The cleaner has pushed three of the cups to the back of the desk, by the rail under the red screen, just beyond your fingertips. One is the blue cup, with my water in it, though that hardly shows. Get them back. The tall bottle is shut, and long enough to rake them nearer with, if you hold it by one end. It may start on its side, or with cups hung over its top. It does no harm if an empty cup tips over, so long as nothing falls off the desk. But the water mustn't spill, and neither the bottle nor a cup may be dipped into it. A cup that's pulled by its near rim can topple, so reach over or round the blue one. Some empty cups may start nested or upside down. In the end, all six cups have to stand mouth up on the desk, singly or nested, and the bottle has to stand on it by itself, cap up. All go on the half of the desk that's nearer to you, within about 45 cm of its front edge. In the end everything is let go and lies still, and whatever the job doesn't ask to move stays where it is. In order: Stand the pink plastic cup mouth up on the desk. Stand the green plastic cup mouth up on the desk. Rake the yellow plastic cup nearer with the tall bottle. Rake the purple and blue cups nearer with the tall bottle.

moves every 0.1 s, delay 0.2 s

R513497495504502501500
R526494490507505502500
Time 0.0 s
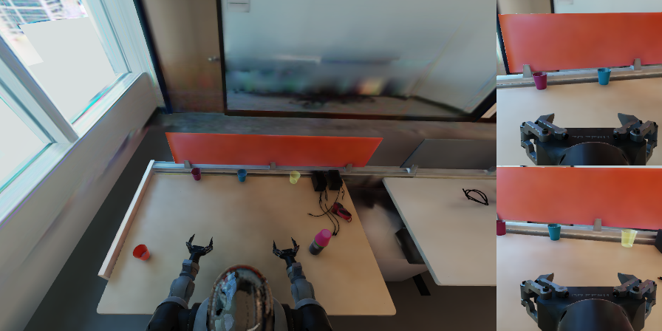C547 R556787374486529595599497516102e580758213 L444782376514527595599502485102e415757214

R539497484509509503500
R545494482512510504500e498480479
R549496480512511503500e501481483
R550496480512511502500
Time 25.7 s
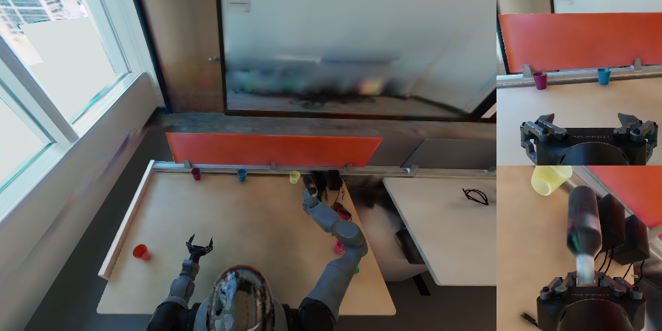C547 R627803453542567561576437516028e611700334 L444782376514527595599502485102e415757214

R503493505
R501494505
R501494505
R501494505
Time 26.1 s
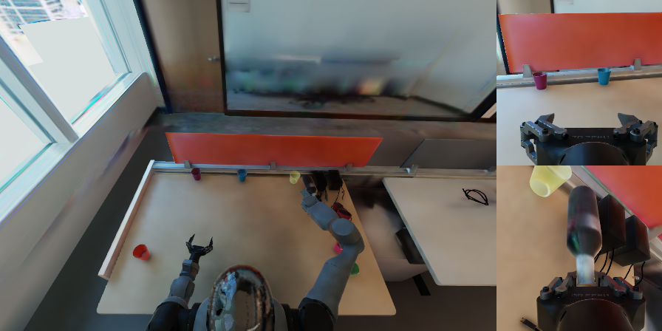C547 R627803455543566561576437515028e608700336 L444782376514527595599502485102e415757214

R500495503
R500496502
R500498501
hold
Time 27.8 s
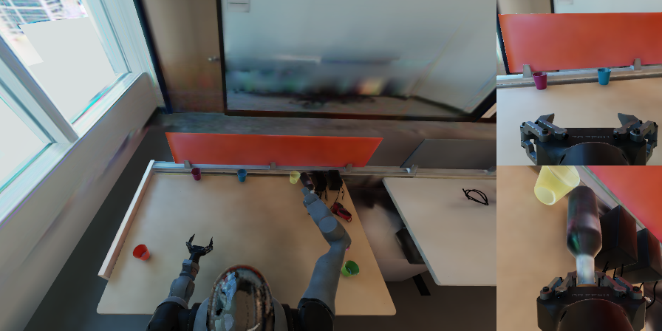C547 R627809466536566566575437522028e598707342 L444782376514527595599502485102e415757214

R505500512500488499490
R503497510500490499490
R490500507500489500490
R486501505500490500490
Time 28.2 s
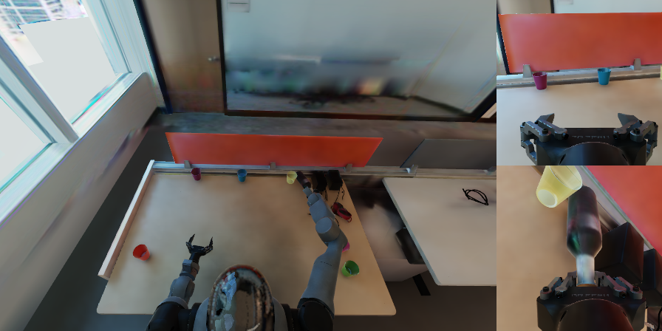C547 R626809471524566571570437535028e596710343 L444782376514527595599502485102e415757214

R483502502499490500490e495497503
R481501501500489500490e495495503
R478499501500487499490
R476500500500486500490
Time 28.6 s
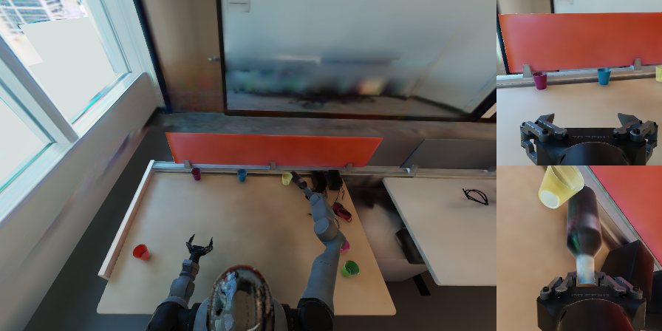C547 R620810473512566574563437545028e595711343 L444782376514527595599502485102e415757214

R474501498499485500490
R475500497499485500490
R474499495500485500490
R473499494501485500490
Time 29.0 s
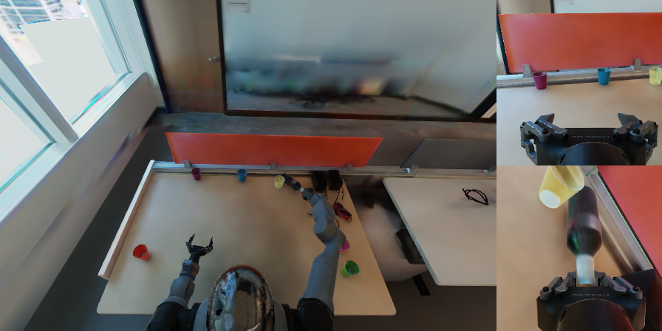C547 R609810473495566575552437558028e594710344 L444782376514527595599502485102e415757214

R473501490500484500490
R475501489499484500490
R474500488499485500490
R472499488500485500490
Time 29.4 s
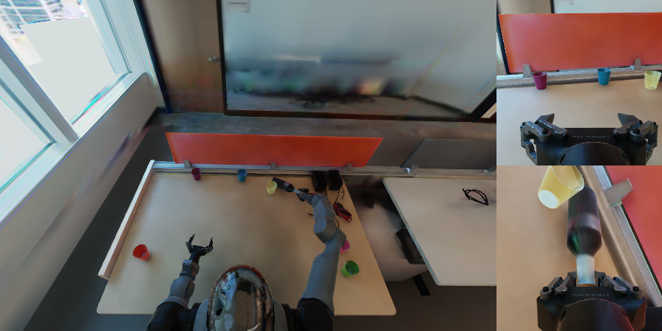C547 R596810470477566572536437569028e594709344 L444782376514527595599502485102e415757214

R465500486500483500490
R462501485500483500490
R464501478499486501490
R467500471499489501490
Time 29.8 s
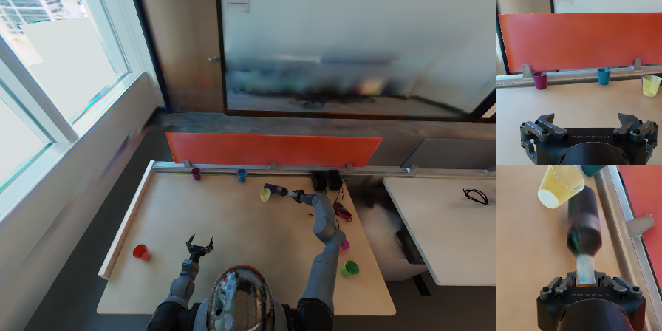C547 R584809464461566564517437575028e594708344 L444782376514527595599502485102e415757214

R474500460499494501490
R480501451499497501490
R485502444
R488504442
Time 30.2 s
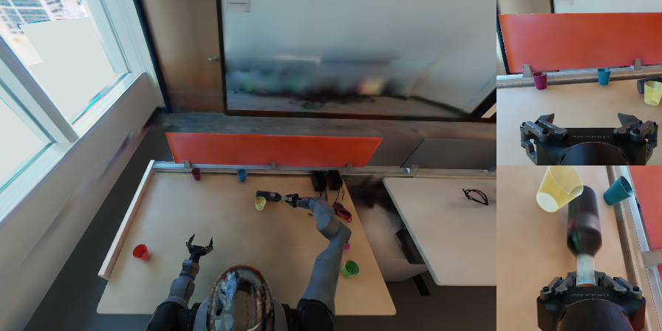C547 R572809453452565559507436576028e597698344 L444782376514527595599502485102e415757214

R490503442
R490503442e525477480
R490502442e526482479
R489501443
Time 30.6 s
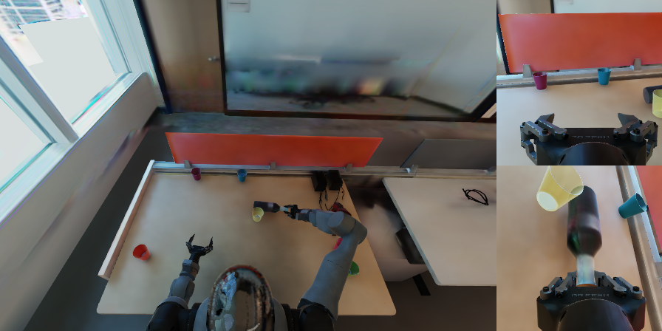C547 R567809431452566558505436577028e604684338 L444782376514527595599502485102e415757214

R488500444
R490502443
R491503446
R491503449
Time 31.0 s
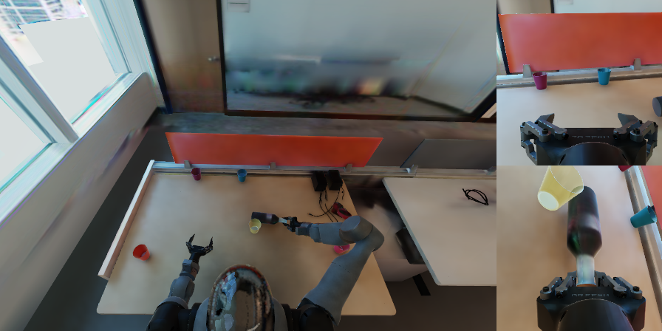C547 R563809409452565558506436577028e612677330 L444782376514527595599502485102e415757214

R492502455e517498482
R493502459e517500482
R495501466
R495501470
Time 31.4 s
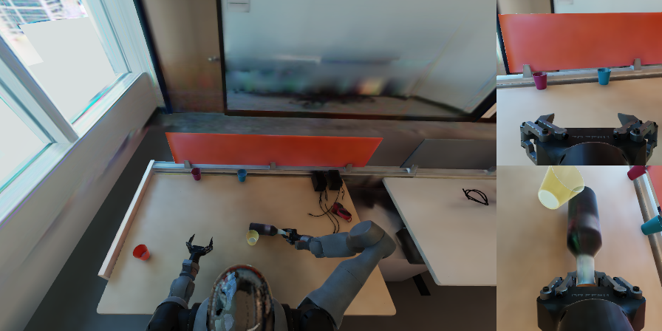C547 R560809391452566558506436577028e618675324 L444782376514527595599502485102e415757214

R496502475
R496502478
R497502483
R498502485
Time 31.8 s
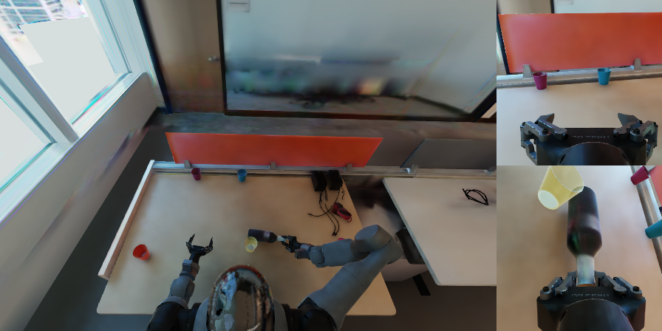C547 R558809381451565558507436577028e621675320 L444782376514527595599502485102e415757214

R500502491
R500502495
R500501498
R500501498
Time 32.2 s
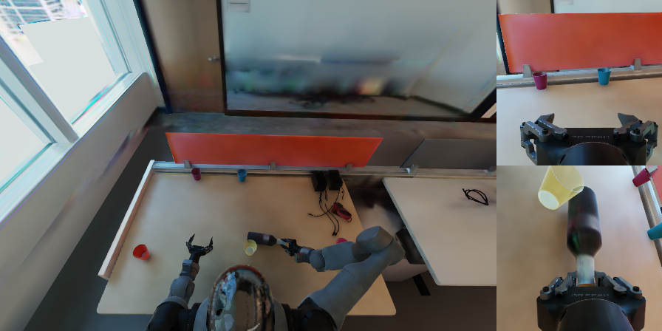C547 R557809377451565558507437577028e622674319 L444782376514527595599502485102e415757214

R500502498
R501502498
R501502498
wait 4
R499494514
R498487528
R490473542507491495490
R483466544512482490490
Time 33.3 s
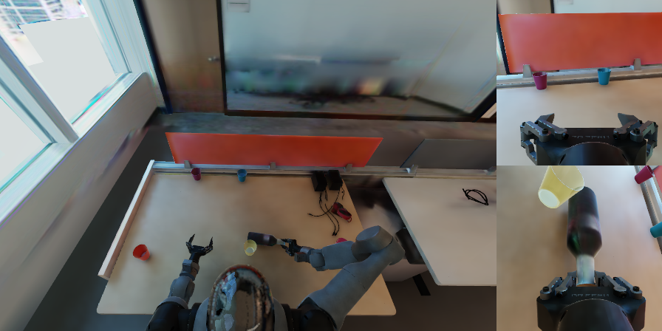C547 R557809378452567557507439579028e621673320 L444782376514527595599502485102e415757214

R477464539513479488490
R475463536513479487490e478473509
R472465532512479486490e476474508
R470465531513480486490
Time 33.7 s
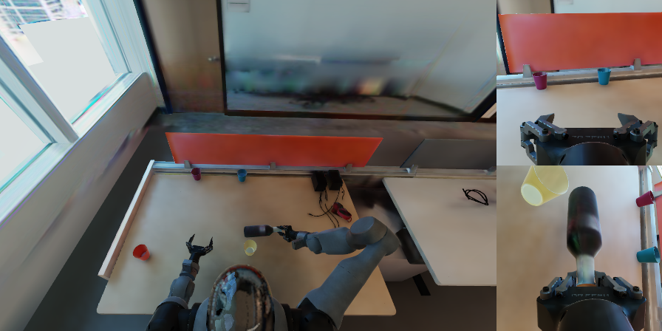C547 R550797393448566553480429568028e613664324 L444782376514527595599502485102e415757214

R468467528513480486490
R467469525512480486490
R467471525513480486490
R467472525513480486490
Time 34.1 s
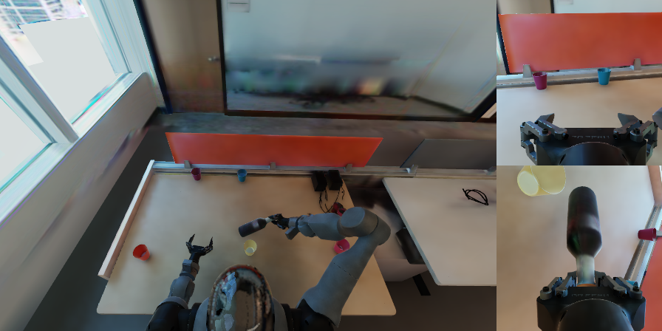C547 R538785403446569548447428545028e601654328 L444782376514527595599502485102e415757214

R467475523513480486490
R465476523514479487490e471488506
R465480523514480487490e475493506
R465481524514481488490
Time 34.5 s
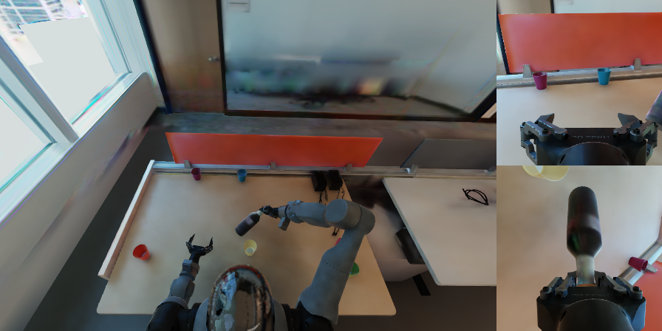C547 R524776410447573543424437513028e587646332 L444782376514527595599502485102e415757214

R465483523515480488490
R465485524515480488490e481502508
R466488525516481489490e488508509
R466491525516482490490
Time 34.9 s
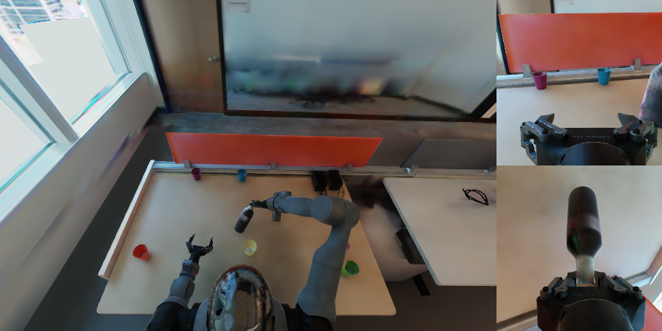C547 R510771418448575541414454477028e575644335 L444782376514527595599502485102e415757214

R469497524517483490490
R471499523518483491490e488515512
R478502520517486492490e500519512
R482503519515490495490
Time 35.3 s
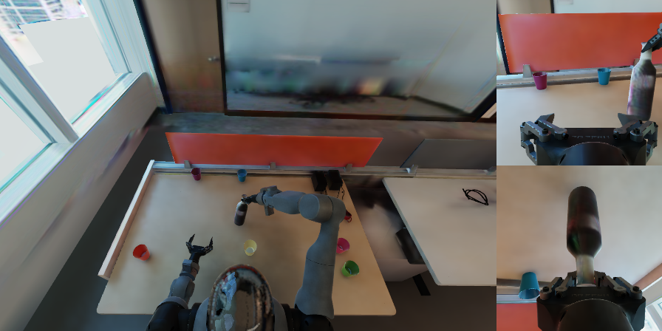C547 R498769426449574543419477446028e568647339 L444782376514527595599502485102e415757214

R486504516513493496490
R490507513512495497490e503517509
R496509510507497498490e514521509
R497509508
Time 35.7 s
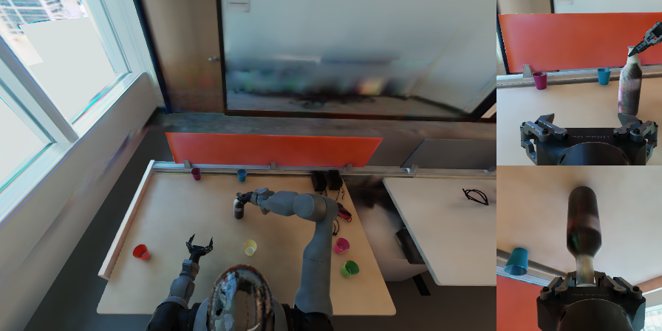C547 R491772431449570550428496431028e566653343 L444782376514527595599502485102e415757214

R498502508
R499497507e505505501
R500497505e505504501
R501497505
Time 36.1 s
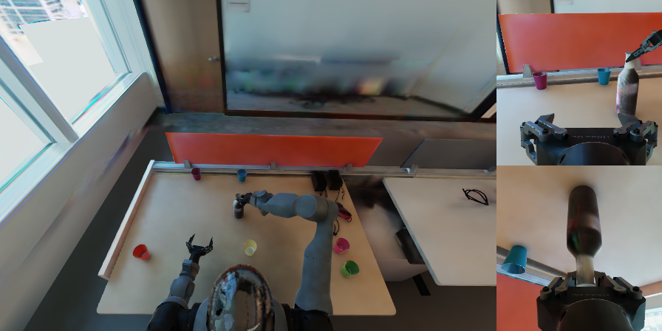C547 R490776432448569551429498430028e569658345 L444782376514527595599502485102e415757214

R501497505
R501497505
R501497505
R500497503
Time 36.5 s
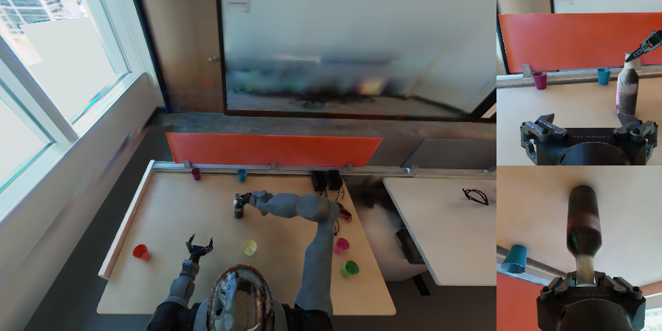C547 R490776432448569551429499430028e570659346 L444782376514527595599502485102e415757214

R500498502
R499498502
R499499501
hold
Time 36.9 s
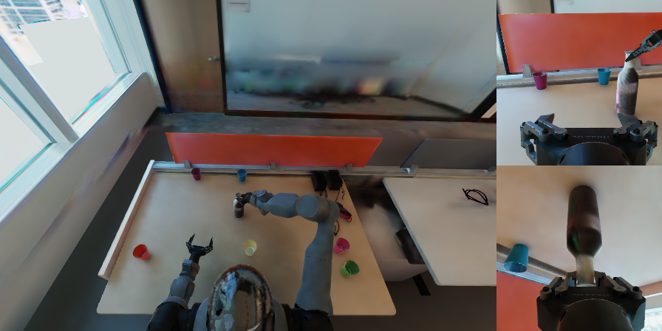C547 R490776433449569551429499430028e570659346 L444782376514527595599502485102e415757214

hold
hold
R500500500500500500534 L500500500500500500478
R500500500500500500534 L500500500500500500478
R500501499500500500529 L500500500500500500485
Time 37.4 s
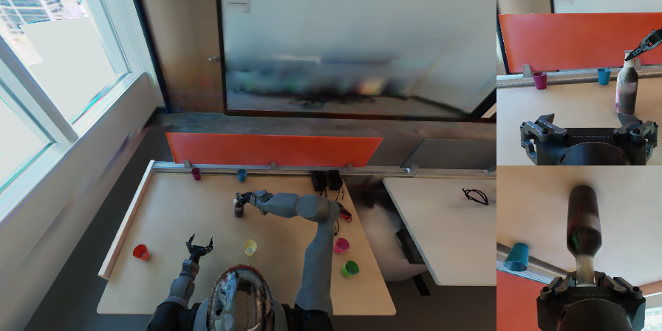C547 R490775433448568552429499430030e570659346 L444782376514527595599502485099e415757214

R502503498499500500511
R502503498
R502503498
R501503498
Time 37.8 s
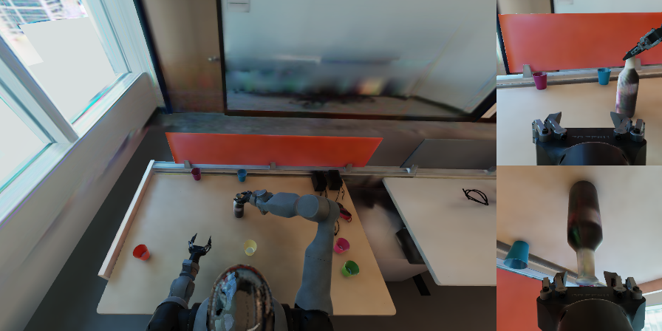C547 R490774434448568552429499430061e570659346 L444782376514527595599502485081e415757214

R500502499
R510491492 L504499507500506510500
R519479485 L508497513501511521500
R533472479501501500500 L512494520502516530500
